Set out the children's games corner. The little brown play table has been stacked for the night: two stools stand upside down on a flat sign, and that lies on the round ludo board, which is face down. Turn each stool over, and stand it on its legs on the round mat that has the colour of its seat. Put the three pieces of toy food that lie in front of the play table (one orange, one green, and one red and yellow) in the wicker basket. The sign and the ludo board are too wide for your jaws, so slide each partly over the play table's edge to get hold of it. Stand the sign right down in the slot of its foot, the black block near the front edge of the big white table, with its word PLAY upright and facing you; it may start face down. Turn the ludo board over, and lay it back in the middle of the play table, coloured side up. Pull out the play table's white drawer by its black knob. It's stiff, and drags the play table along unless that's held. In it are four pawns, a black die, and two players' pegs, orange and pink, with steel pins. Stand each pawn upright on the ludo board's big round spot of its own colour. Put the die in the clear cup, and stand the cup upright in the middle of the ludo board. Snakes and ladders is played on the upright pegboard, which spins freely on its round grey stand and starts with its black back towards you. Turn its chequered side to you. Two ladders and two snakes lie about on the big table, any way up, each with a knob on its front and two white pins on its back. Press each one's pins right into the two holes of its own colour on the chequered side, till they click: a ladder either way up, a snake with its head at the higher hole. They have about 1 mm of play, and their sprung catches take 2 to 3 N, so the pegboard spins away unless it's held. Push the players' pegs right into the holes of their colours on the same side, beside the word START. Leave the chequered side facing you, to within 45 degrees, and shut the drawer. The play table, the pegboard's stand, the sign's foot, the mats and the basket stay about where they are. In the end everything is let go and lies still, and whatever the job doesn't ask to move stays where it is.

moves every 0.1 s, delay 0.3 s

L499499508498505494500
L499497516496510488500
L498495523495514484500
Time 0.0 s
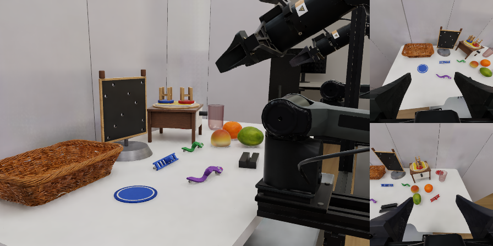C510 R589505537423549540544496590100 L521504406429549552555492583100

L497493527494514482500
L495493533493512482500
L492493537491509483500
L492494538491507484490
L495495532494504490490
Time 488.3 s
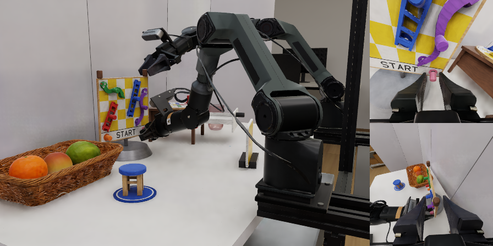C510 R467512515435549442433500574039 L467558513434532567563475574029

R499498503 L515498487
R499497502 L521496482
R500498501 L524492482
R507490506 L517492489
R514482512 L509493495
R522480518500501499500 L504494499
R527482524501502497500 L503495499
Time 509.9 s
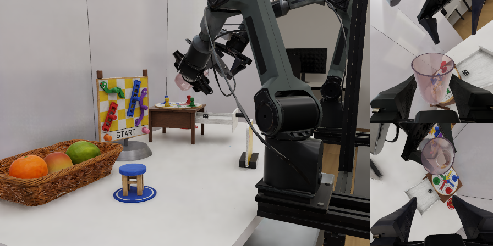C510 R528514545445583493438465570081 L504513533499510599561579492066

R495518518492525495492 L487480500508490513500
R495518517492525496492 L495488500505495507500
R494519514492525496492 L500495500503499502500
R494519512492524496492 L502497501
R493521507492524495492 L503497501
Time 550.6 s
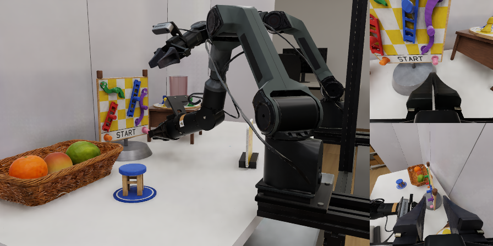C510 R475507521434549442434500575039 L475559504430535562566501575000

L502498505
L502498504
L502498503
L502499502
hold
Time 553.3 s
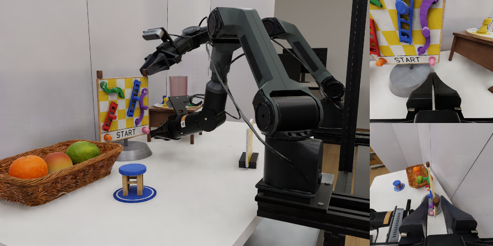C510 R467512515435549442434500575028 L476559505430533563567501574000

hold
hold
R500500500500500500493
R500499500500500500493
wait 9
R500500500500500500495
R500500500500500500495
hold
hold
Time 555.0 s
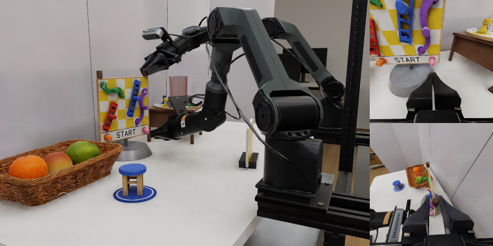C510 R467511515434548442434500575020 L476559505430533563567501574000

hold
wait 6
R500501500500500500483
R500501500500500500483
R500500500500500500485
R500500500500500500485
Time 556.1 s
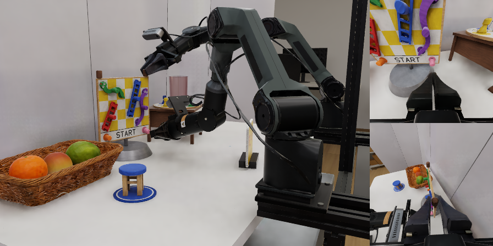C510 R467511515434548442434500575016 L476559505430533563567501574000

R500500500500500500485
L496500503
L493501506
R500501500 L491501508
R500502500 L490502507
L490503506
L489503504
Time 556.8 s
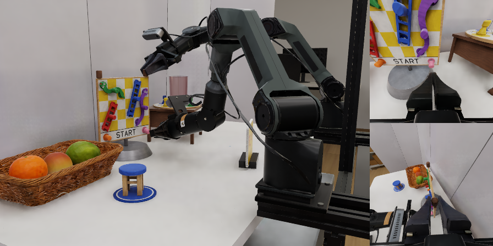C510 R467511515434548442434500575016 L475558507429532563567500574000

L490503504
L491503503
L492503503
L493503503
L493503504
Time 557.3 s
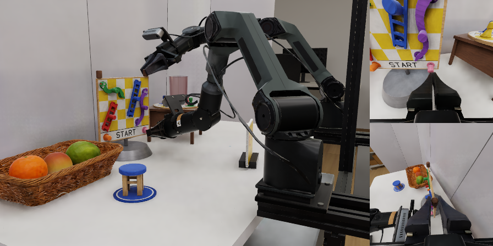C510 R467511515434548442434500575016 L472558510429532563566499575000

L492502504
R502501499 L492501502
R502501498 L493501501
R503501498 L493500500
R503501498 L493499500
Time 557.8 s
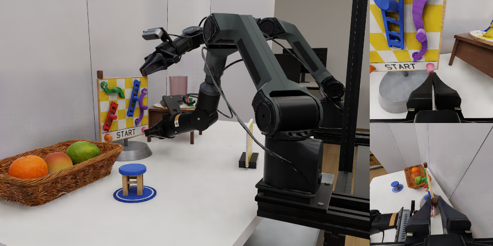C510 R466511516433548444436500576016 L471559511430533563567499574000

R503501498 L496499498
R503501498 L498499496
R502501498 L502500492
R502501498 L505500490
L505498491
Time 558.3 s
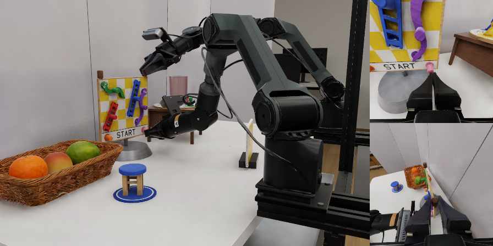C510 R466511516433548444436500576016 L471560512430533563567500574000

R498501502 L506496493
R497501503 L506494494
R497501503 L508494494
R498501502 L510494495
R499501501 L511494495
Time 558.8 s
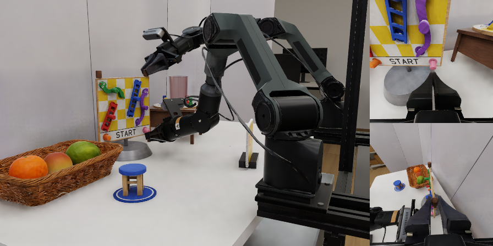C510 R467511515435548441433500574016 L472561508429534562566501575000

R499501502 L510495496
R499501501 L507495498
L505494499
L504494500
L504494500
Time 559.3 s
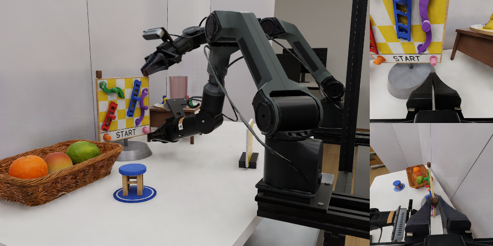C510 R467511515434548442433500575016 L474561506429534562566501575000

L504495500
L503496500
L502498500
hold
hold
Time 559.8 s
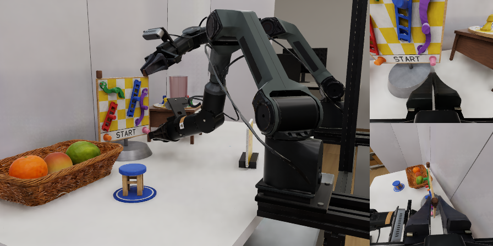C510 R467511515434548442434500575016 L475560506429534562566501575000

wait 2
R500500500500500500507 L497489490498500498540
L493480479496500496540
L490473472494500494529
L491482478495500495509
R500500500500500500514 L492484476494500495500
L494484473494501494500
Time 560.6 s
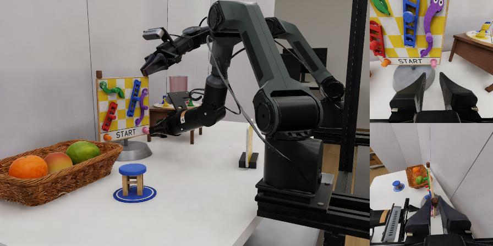C510 R467511515434548442434500575016 L475555503430536562567499575035

R499499500500500500494 L495479468493501493500
R498494500499501501487 L495485476494501495500
R498494500 L496486475495501496500
R498494500 L497485471495501495500
R498495501 L499481466495501494500
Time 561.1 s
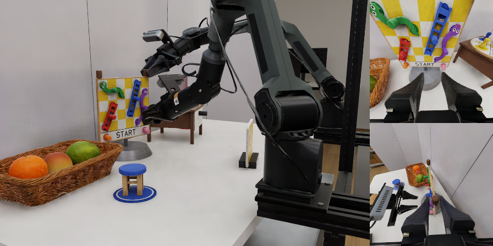C510 R468513515435550442434500575020 L472544492433544560566498575039

R498495501 L498486475495501496500
R499496500500500501524 L500487474495502497500
R499497500500500501524 L501486470496502496500
R500498500499500501512 L503483464496501495500
L501488473497501496500
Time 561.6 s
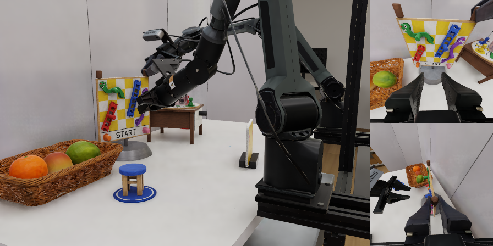C510 R467512515435549443434500575022 L472535482436549559566497575039

L504489473496502497500
L506488470497502496500
L507484464497502496500
L505489474497501497500
L507492476497502498500
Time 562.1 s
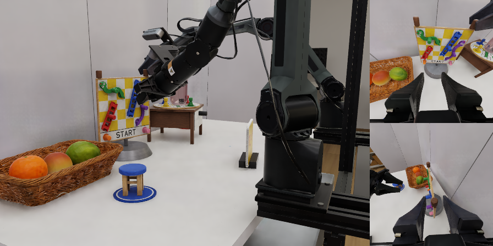C510 R467512515434548442434500575039 L473527470439553559567495574039

L508492475497502498500
R502497503 L512489469498501497500
R505494505 L513487465497502498500
R507491507 L515486463497502499500
R506491505 L511492474497502499500
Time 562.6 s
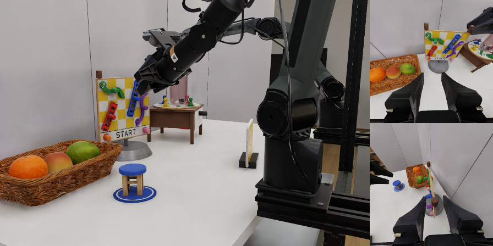C510 R467512515434548442434500575039 L476520459441555559567493574039

R508488506 L511494477497501499500
R511487507 L511494476497501498500
R517486508500501499500 L516492469497500499500
R521486509500502499500 L520491465497500500500
R524487510500503499500 L522491464497500501500
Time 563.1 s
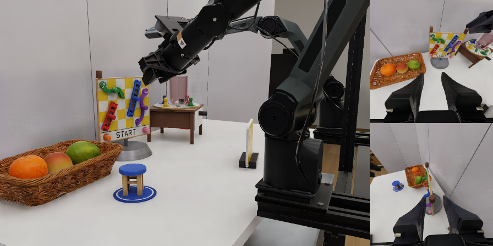C510 R469510518433548443435499576039 L480513447441555560568494573039

R517491507 L515496475
R520494507500504500500 L517497475496501501500
R525496508500507500500 L520496472496500501500
R530497510501510500500 L524494467497499502500
R521495508501507500500 L518497477
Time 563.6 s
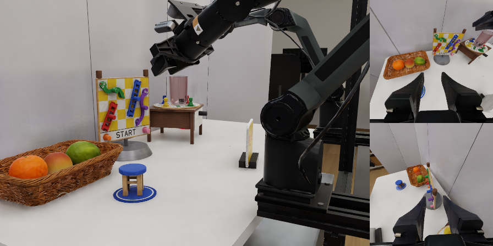C510 R477505521432549445437501578039 L487508434439554558568497574039

R524496509501509500500 L511501490
R531499510500511500500 L505502499
R538501512500514500500 L502503500
R540500513500515500500 L502503500
R541499514500515500500 L502503501
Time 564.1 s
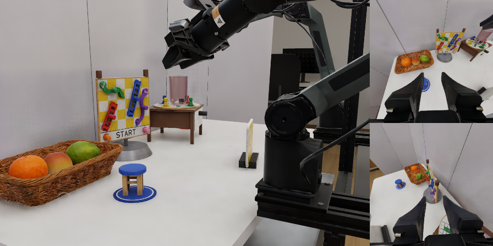C510 R486505523428550452445501584039 L493504425435552556566502575039

R541499513500515500500 L501502501
R529499510501511500500
R530500510501511500500
R534500511500512499500
R540501512499514499500
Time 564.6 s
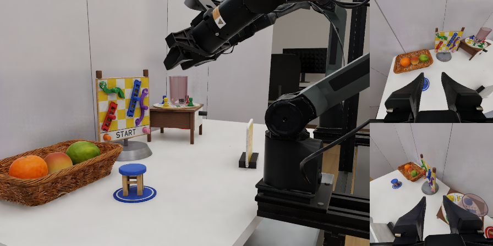C510 R505505528420551469465501594039 L494505425436553557567502574039

R530500510499512499500
R531501510500511499500
R535502511500512498500
R541503513501514498500
R531502511501511498500
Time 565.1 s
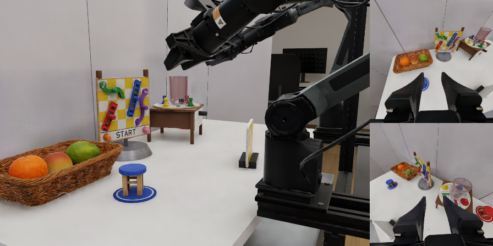C510 R518505532416551483480501598039 L494505425437553557567501574039

R531502511501512499500
R535502512501513499500
R539502513500514499500
R531502511501511498500
R527502510501510498500
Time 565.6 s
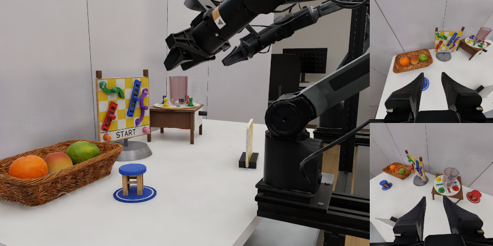C510 R533505535415552497497502600039 L494505425437553557567501574039

R524502508501508498500
R523502507500508498500
R520503506500506498500
R516503504500505498500
R513503504501504498500
